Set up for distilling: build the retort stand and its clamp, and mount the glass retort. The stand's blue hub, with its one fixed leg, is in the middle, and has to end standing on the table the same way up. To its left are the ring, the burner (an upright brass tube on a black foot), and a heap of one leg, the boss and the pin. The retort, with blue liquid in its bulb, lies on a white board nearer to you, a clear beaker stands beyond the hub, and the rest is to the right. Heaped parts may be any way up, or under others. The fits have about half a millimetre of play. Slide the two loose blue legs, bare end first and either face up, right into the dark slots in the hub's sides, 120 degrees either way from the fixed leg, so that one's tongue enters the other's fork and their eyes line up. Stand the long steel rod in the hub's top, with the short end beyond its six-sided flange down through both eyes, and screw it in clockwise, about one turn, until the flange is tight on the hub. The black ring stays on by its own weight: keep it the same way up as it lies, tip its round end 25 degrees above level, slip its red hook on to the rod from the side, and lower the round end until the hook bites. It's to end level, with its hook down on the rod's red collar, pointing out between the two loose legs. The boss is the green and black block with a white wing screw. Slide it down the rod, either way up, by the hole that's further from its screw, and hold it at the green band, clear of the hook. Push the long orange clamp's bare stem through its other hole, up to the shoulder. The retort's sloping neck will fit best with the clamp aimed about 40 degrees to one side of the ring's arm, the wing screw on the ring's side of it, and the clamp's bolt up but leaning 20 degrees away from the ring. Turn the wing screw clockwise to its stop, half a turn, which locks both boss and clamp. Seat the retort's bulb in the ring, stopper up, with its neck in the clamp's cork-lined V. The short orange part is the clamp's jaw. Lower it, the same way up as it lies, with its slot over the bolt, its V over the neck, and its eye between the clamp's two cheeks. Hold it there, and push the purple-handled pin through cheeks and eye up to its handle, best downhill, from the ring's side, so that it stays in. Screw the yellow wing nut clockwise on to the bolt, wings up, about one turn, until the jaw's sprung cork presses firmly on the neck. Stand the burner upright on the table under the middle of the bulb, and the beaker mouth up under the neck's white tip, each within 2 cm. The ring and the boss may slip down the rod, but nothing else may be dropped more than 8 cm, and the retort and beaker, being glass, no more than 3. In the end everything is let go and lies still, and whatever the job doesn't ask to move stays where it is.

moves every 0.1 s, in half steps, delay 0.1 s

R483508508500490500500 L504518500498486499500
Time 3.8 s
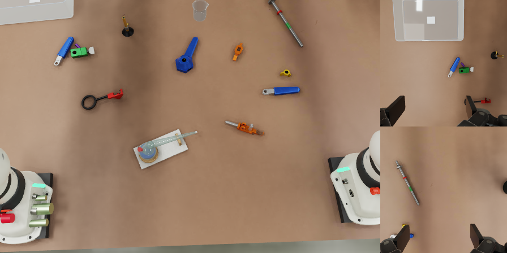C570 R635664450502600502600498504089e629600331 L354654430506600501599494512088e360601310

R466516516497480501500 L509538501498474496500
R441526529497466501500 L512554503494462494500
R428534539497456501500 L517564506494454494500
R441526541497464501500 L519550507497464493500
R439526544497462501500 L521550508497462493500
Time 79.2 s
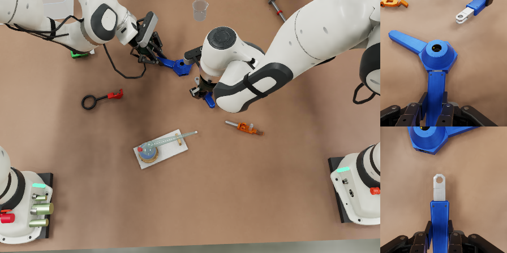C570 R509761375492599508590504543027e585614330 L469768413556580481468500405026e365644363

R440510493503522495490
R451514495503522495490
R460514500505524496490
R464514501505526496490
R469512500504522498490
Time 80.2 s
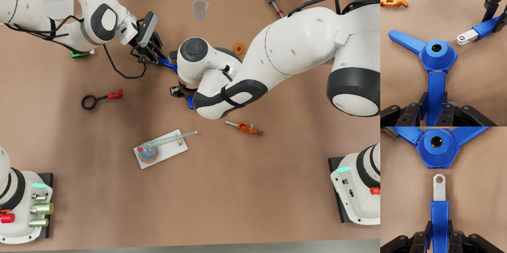C570 R495765377495599515598502521027e575621327 L469768413556580481468500405026e365644363

R493512503
R494508498
R495504497
R495502492
R496500491
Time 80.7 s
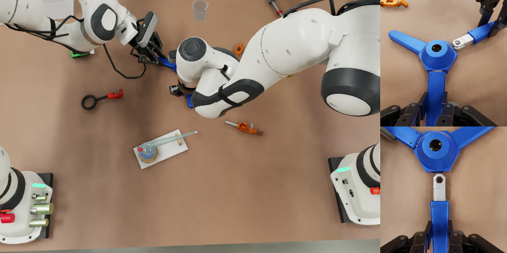C570 R495767379496599515598501520027e573623328 L469768413556580481468500405026e365644363

R496500491
R498500489
R498500489
R498500489
R498500492
R499500494
hold
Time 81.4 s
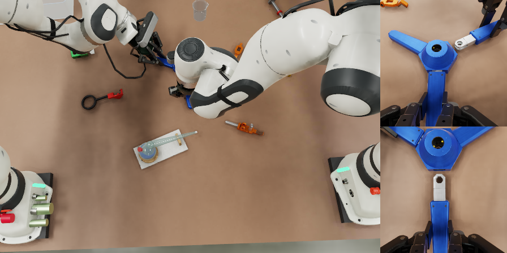C570 R495767378496599515598500521027e573623328 L469768413556580481468500405026e365644363

hold
hold
hold
hold
R500502500
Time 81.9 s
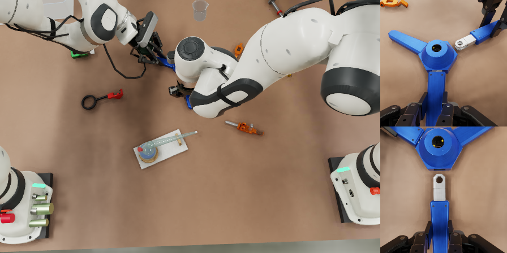C570 R495767378496599514598501521027e573623328 L469768413556580481468500405026e365644363

R499504502
R498504503
R497506505
R497506505500502500490
R498506506
R498506506
R497506508
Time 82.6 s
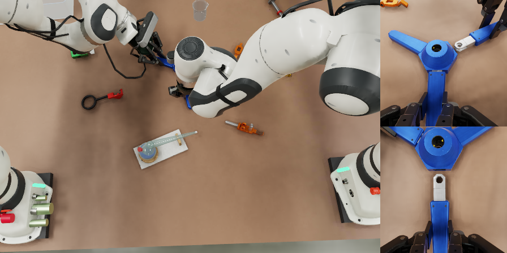C570 R494768378496599513598501520027e573624328 L469768413556580481468500405026e365644363

R497506508
R498508511
R498506511
R499506513
R498506515
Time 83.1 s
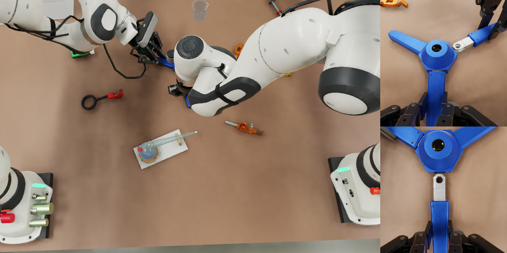C570 R494768380496599513598501520027e573624328 L469768413556580481468500405026e365644363

R498506515
R498506511
R498506511
R498506511
R498506511
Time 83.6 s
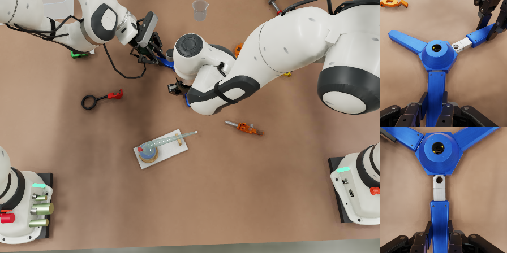C570 R494768380497599513598501520027e572625329 L469768413556580481468500405026e365644363

R498506511
R498506511
R498506511
R498506511
R498506511
R498506511
R498506511
R498506511
R498506511
R498502511
R498498511
R498498511500500500516
R498498511500500500516
R498500511500500500516
R500500504500500500508
R502500494
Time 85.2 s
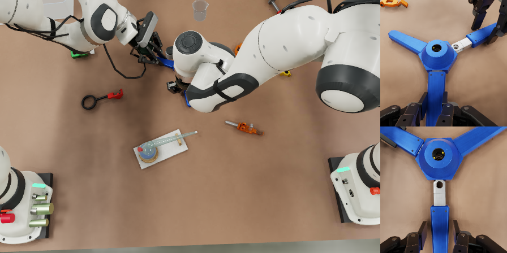C570 R493768383497599513598501520043e572625330 L469768413556580481468500405026e365644363

R502498489
R502498489
R503498492
R503496495
R505496496
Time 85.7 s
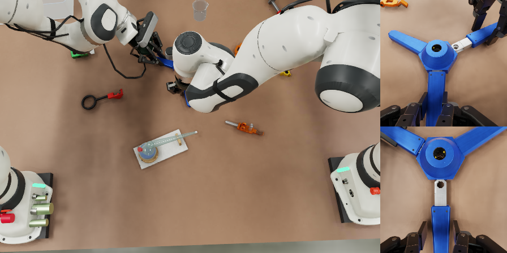C570 R493768382496599513598501520043e572625330 L469768413556580481468500405026e365644363

R505496496
R508496479
R513498461
R518496442
R520494435
R517490454
R517486461
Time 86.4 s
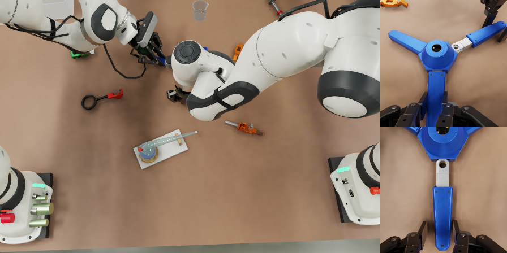C570 R494770375498599512598499521043e572625327 L469768413556580481468500405026e365644363

R519486467504502505500
R519488470504502505500
R517488477504502505500
R515488481504502505500
R512488484505502503500
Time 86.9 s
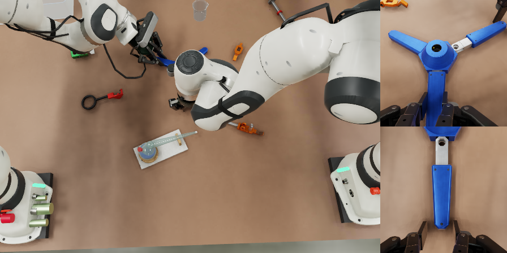C570 R496769367498599511598500521043e573622324 L469768413556580481468500405026e365644363

R511488486505502503500
R510490485505502503500
R510490485504502505500
R510490485504502505500
R509490489
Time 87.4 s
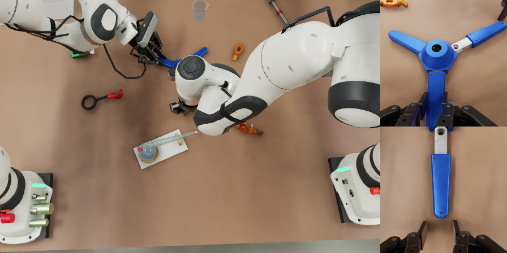C570 R497769363498599512598499521043e573621322 L469768413556580481468500405026e365644363

R508488495
R507488500
R505488503505500503468
R505490503505500503468
R505490503505500503472
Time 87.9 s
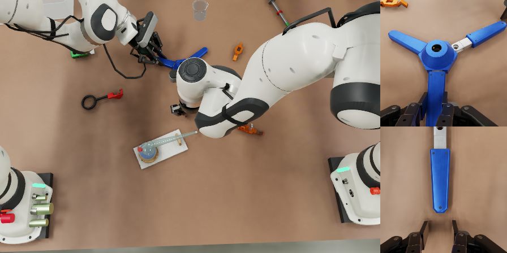C570 R497769362498599512598500521039e573621321 L469768413556580481468500405026e365644363

R505490503503500502482
R505492503503500502492
R503496502
R501498503
hold
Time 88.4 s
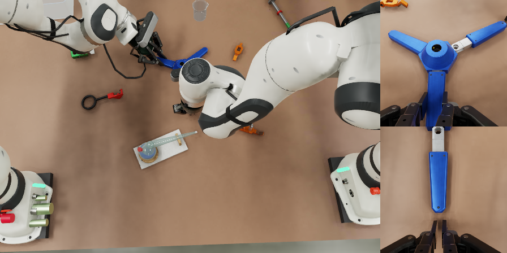C570 R498768362496599514598501520010e575619321 L469768413556580481468500405026e365644363

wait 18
R498504506
R500506512
R498506518
R497504519
R496504521
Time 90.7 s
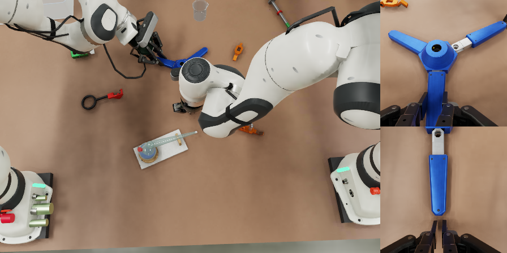C570 R497768364496599514598501520010e574620321 L469768413556580481468500405026e365644363

R495504523
R497504524
R498504522
R498504522
R499504521
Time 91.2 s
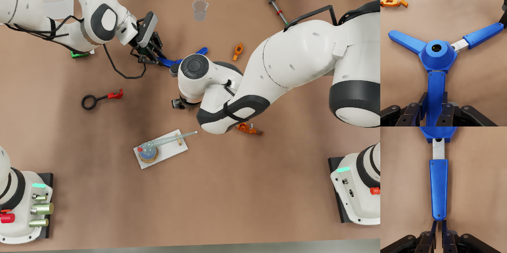C570 R496768367496599515598501519010e574621322 L469768413556580481468500405026e365644363

R499504521
R499504521
R498504518
R498504518
R498502518495498497500
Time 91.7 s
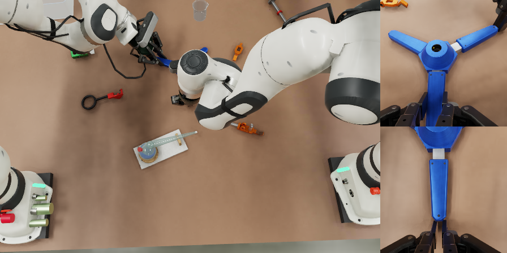C570 R496769371495599516598501520010e573622324 L469768413556580481468500405026e365644363

R499502516495498497500
R498502518494498498500
R498504515
R498504515494498498500
R496504514
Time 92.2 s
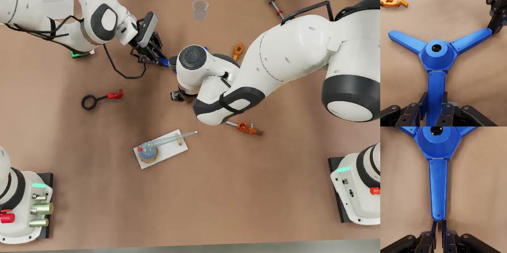C570 R495769375496599516598501520010e572623325 L469768413556580481468500405026e365644363

R496502514
R496502514
R496502514
R496502514
R496502514
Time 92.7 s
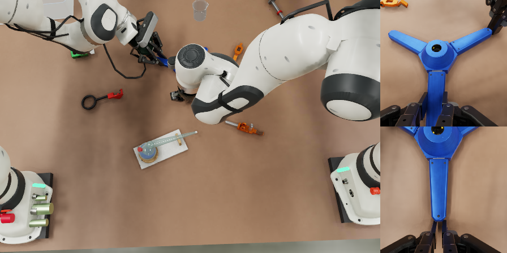C570 R495769375497599514598500521010e572623326 L469768413556580481468500405026e365644363

R496502514
R496500514
R496500514
R496500514
R496500514
R496500514
R496500514
R496500514
R498482506
R500464500
R523438512502500501540
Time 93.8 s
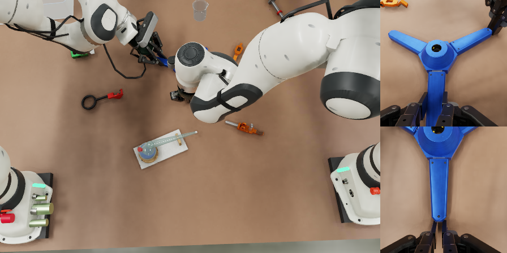C570 R495769375497599513598500521010e573623326 L469768413556580481468500405026e365644363

R543414525502498501540
R563406542502496504540
R584410551502494504533
R600428537500492500523
R604448526498492499514
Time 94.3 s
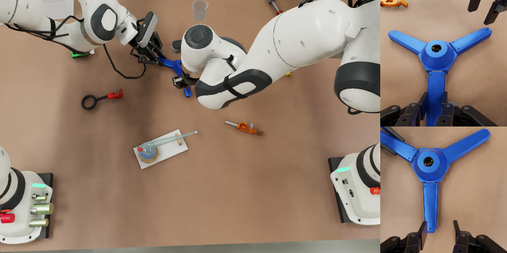C570 R500759385495599515598502522047e578618327 L469768413556581481468500405026e365644363

R600462521499492497500
R598470522498492499500
R595476525500490500500
R593480528500490500500
R591482529501492503500
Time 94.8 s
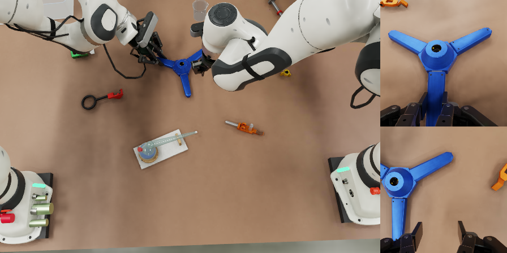C570 R515754396496599515597500525056e587613330 L469768413556581481468500405026e365644363

R589486528501492503500
R587486527501492503500
R585488526501492503500
R583488526500492504500
R582488528500492504500
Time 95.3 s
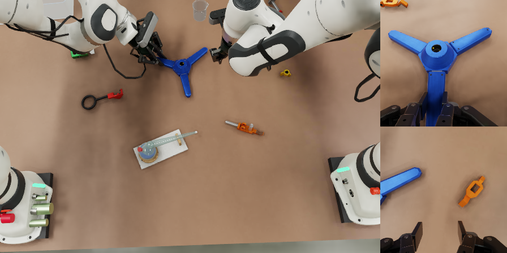C570 R531753408496599516596499529056e592611334 L469768413556581481468500405026e365644363

R580488527500492504500
R578488526501492506500
R578488526501492506500
R575488524501492506500
R574488526500494504500
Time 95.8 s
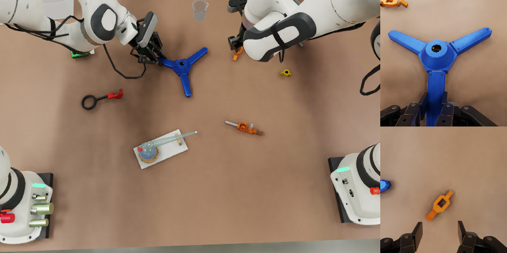C570 R544753419495598517595499532056e597611338 L469768413556581481468500405026e365644363

R571488526500494504500
R568488527501492506500
R567488528501492506500
R565488532501492506500
R564490534502492504500
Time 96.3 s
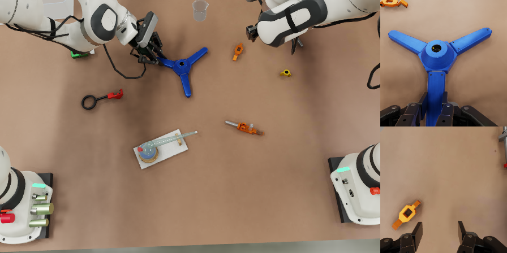C570 R561753430494598517593499536056e602611342 L469768413556581481468500405026e365644363

R562490537502492504500
R560494540502494504500
R556498543502494504500
R556506545502492504500
R555512547501492503500
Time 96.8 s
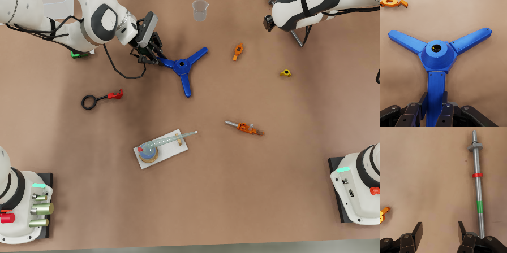C570 R576752441493598519592499539056e607611346 L469768413556581481468500405026e365644363

R552516545501492503500
R532516532501494503500
R523516524500494504500
R514516519500496504500
R513514517
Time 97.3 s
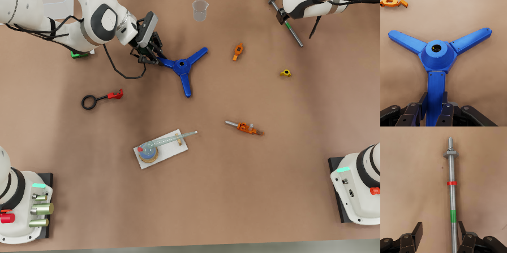C570 R587754449492598519591499542056e611613352 L469768413556581481468500405026e365644363

R514512516501496503500
R505510510
R501508506
R498506503
R498506503
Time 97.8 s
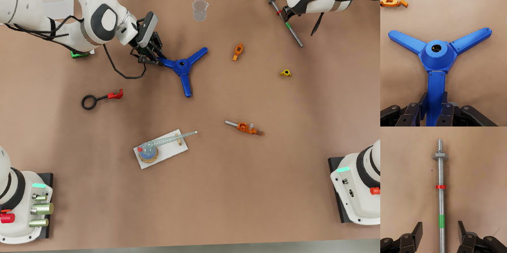C570 R591756453492598519590499543056e612616355 L469768413556581481468500405026e365644363

R501506503e514504509
R501506503499496502500e515504510
R501506503
hold
R494502494
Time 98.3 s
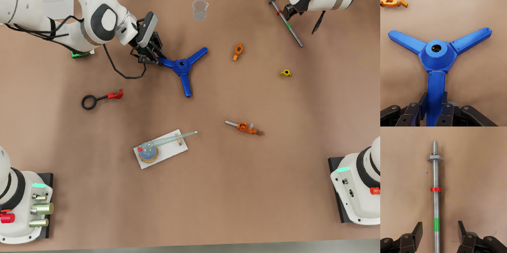C570 R593757456490598519590500543056e614617357 L469768413556581481468500405026e365644363

R492502490
R490500489
R490500489
R493500489
R493500489
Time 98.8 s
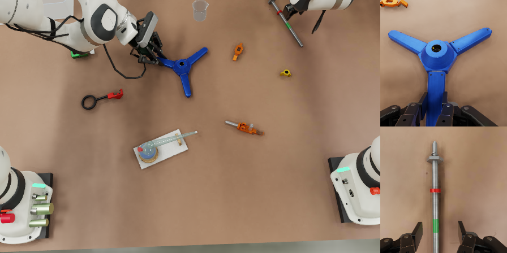C570 R593757456490598519590500544056e614617357 L469768413556581481468500405026e365644363

R496500491
R501500491
R503500492
R503498492
R502498494
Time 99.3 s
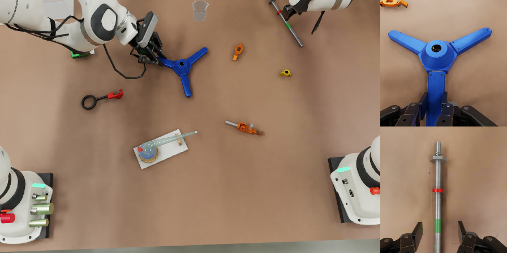C570 R592757456490598519589500546056e614617357 L469768413556581481468500405026e365644363

R500498493
R499496494
R499496497
R499494497
R501494498
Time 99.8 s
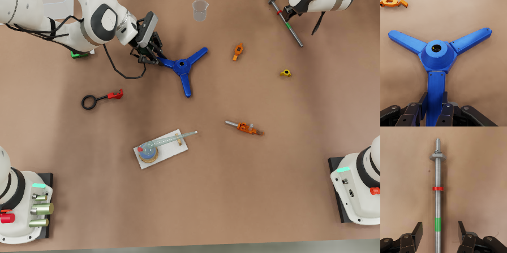C570 R592758455491598519589500545056e614617357 L469768413556581481468500405026e365644363

R501494498
R501494498
R501496498
hold
hold
hold
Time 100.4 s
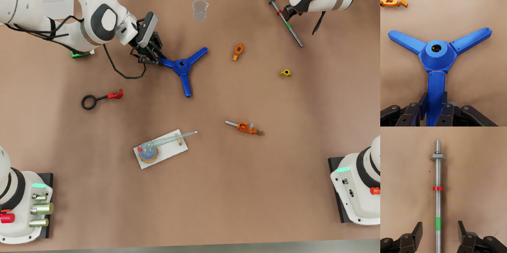C570 R592757455490598519589500545056e614616357 L469768413556581481468500405026e365644363

hold
hold
R491510511500500500480
R484520521500502500480
R476530530500502500484
R471538538500502500494
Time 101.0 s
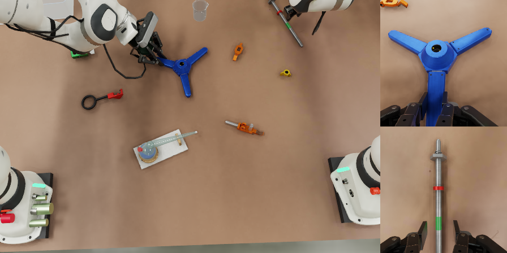C570 R592757455490598519590500544039e614617357 L469768413556581481468500405026e365644363

R474538538
R479540534
R485540531
R487540527
R490540527
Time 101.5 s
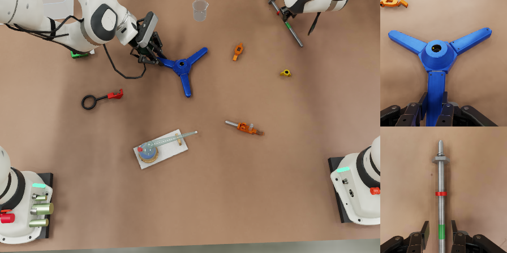C570 R590760456490598518590501544036e613619360 L469768413556581481468500405026e365644363

R488534526
R490532527
R490532527
R490530527
R489532529
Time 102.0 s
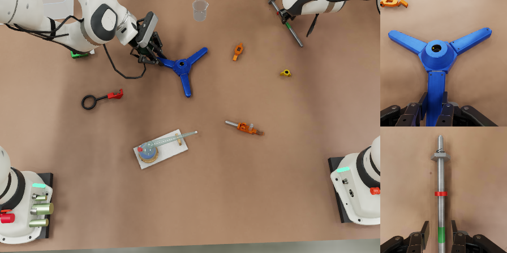C570 R589764457491598517590501544036e612622362 L469768413556581481468500405026e365644363

R489532529
R489528529
R490524527
R490520527
R491516525
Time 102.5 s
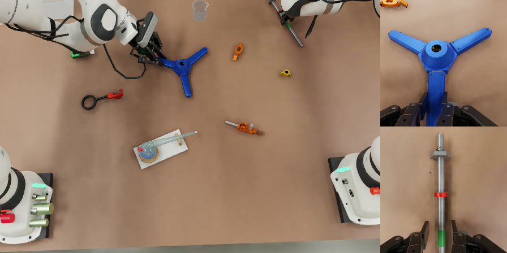C570 R589766457491598517590501544036e612623363 L469768413556581481468500405026e365644363

R491516525
R491516525
R492516521503500502464
R495514516503500502464
R496508510502500501467
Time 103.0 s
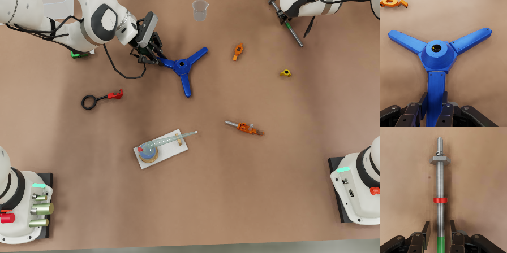C570 R588768459491598519590500544028e611625364 L469768413556581481468500405026e365644363

R500502504502502501478
R500496500499500502488
R501496498499500502488
R501496498499500502488
R499496497
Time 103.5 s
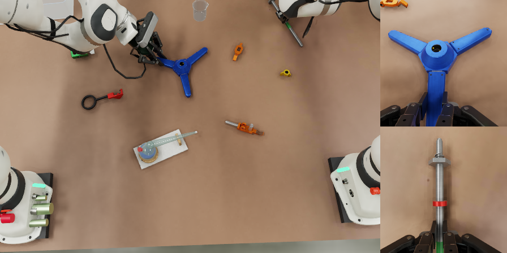C570 R588769460491598519590500544012e611626365 L469768413556581481468500405026e365644363

R499496497
R499496497
R499496497
R499496497
R499496497
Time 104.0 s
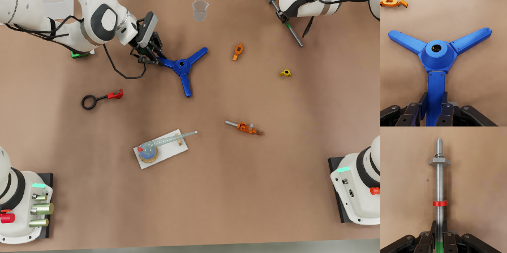C570 R588769460490598519590501544012e611626365 L469768413556581481468500405026e365644363

R499496497
R499496497
R501496498
R501496498
R501496498
R501496498
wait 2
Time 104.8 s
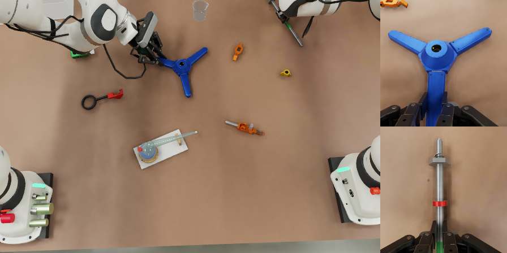C570 R588769460490598519590501544012e611626365 L469768413556581481468500405026e365644363

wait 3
R501476498
R501456498
R489432491496506502490
R479418484491512506490
R459422471485524512490
R439430461479532515490
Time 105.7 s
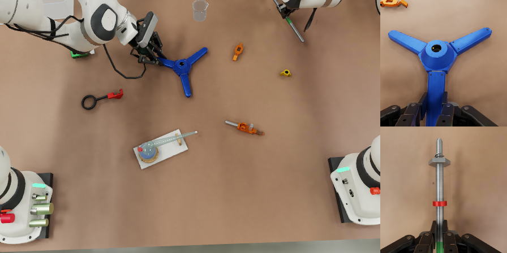C570 R586760460488598516591504542012e612622362 L469768413556581481468500405026e365644363

R446456466483528513490
R437468465481528512490
R433476464480528513490
R433480467479528510490
R427478466477530514490
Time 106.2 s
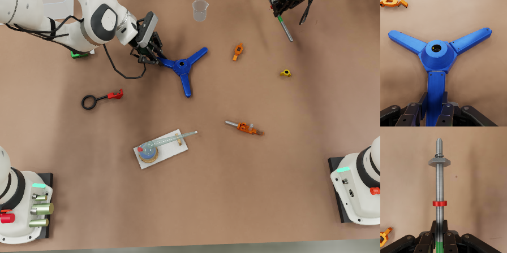C570 R575751452480598505595518527012e613617357 L469768413556581481468500405026e365644363

R423474465473534513490
R441480474479528510490
R441480474476530511490
R436478471474532512490
R448484477476528508490
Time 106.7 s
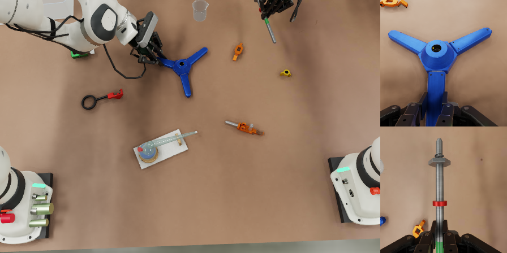C570 R563746446472596496595528511012e612616355 L469768413556581481468500405026e365644363

R442482475473528509490
R434480473469532511490
R446486480476528508490
R441486477473528509490
R436486474467530510490
